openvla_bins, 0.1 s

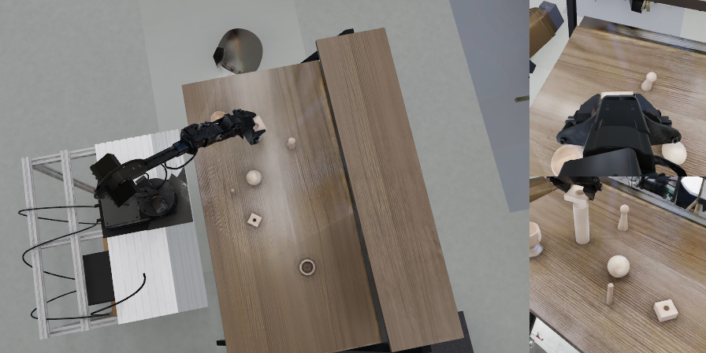R -25 -131 1243, 58 -17 79, 47 87 -15, 43. Camera 1323, -1 -18 -98

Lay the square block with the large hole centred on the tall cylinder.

128 128 129 128 128 128 0
